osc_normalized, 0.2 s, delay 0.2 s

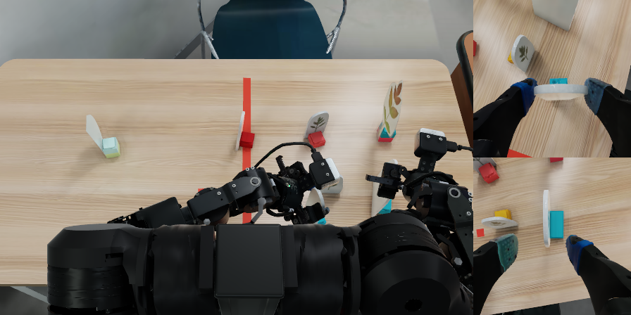R 239 -301 189, 58 -9 -81, -20 -98 -3, 45. L 218 -151 140, 21 -67 -71, -95 -30 1, 47. Camera -105 11 940, 46 0 -89, -1 -100 0

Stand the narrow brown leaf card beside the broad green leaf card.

[0.000, 0.000, 0.000, 0.000, 0.000, 0.000, 0.01, -0.002, 0.004, -0.012, 0.005, 0.004, 0.001, 0.95]
